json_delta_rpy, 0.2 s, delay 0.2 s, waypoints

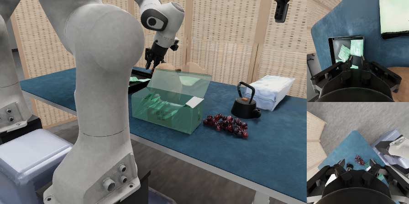R 305 -560 364, -1 1 -100, -73 69 1, 85. L 596 39 99, 7 47 -88, -12 -87 -48, 30. Camera -301 -589 392, 76 52 -40, 56 -83 0

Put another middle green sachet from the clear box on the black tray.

{"right": {"position": {"x": 0.0, "y": 0.0, "z": 0.1}, "rotation": {"roll": -0.1, "pitch": 0.1, "yaw": -0.1}}, "left": {"position": {"x": -21.5, "y": 12.0, "z": 33.4}, "rotation": {"roll": -0.2, "pitch": 0.3, "yaw": 0.4}, "grip": 0.71}}
